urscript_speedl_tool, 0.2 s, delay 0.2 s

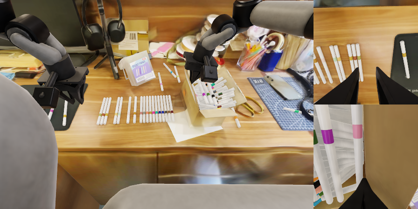R 123 336 448, -18 98 -1, -98 -18 -5, 0. L -231 309 322, 0 100 0, -100 0 0, 23. Base. Camera 441, 0 71 70, 100 0 0

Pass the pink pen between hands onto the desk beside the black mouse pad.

speedl(in_tool([-0.001, -0.008, -0.009, -0.02, -0.02, -0.03]), a=5) # right
rq_move(255) # right
speedl(in_tool([0.000, 0.000, 0.000, 0.00, 0.00, 0.00]), a=5) # left
rq_move(190) # left
set_base([0.000, 0.000, 0.00])
